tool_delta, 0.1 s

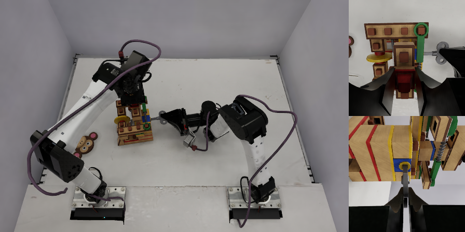R -33 850 478, -98 0 -18, 0 -100 -1, 6. L -141 712 466, -9 86 50, 98 0 18, 31. Camera 965, 1 87 49, 100 -1 0

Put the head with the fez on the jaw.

R499499505500499501494 L494498505502497502469
